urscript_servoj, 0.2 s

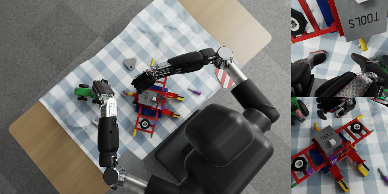R joints -96 -39 64 -74 45 -33 30, 421 9 130, 27 8 -96, -24 97 1, 43, tips 15 16 146, -1 83 140, -2 40 81, -17 39 79, -33 39 78. L joints -94 46 -65 -66 -48 5 -39, 528 176 144, 28 24 -93, 66 -76 0, 78, tips 8 1 146, 23 100 137, 14 40 79, 28 40 75, 44 41 72. Camera 292 112 1104, 7 -7 -99, -70 -72 0
servoj([-1.6788, -0.6794, 1.1095, -1.2925, 0.7829, -0.5774, 0.5220]) # right
rq_move(141) # right
set_thumb([0.015, 0.016, 0.146]) # right
set_index([-0.001, 0.083, 0.140]) # right
set_middle([-0.002, 0.040, 0.081]) # right
set_ring([-0.017, 0.039, 0.079]) # right
set_little([-0.033, 0.039, 0.078]) # right
servoj([-1.6334, 0.7955, -1.1383, -1.1512, -0.8301, 0.0832, -0.6760]) # left
rq_move(47) # left
set_thumb([0.008, 0.001, 0.146]) # left
set_index([0.023, 0.100, 0.137]) # left
set_middle([0.014, 0.040, 0.079]) # left
set_ring([0.028, 0.040, 0.075]) # left
set_little([0.044, 0.041, 0.072]) # left

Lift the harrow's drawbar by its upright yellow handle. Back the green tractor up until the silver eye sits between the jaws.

servoj([-1.6978, -0.6247, 1.1214, -1.2262, 0.7943, -0.6160, 0.5029]) # right
rq_move(149) # right
servoj([-1.6347, 0.7960, -1.1466, -1.1504, -0.8230, 0.0853, -0.6736]) # left
rq_move(33) # left
set_thumb([0.008, 0.001, 0.147]) # left
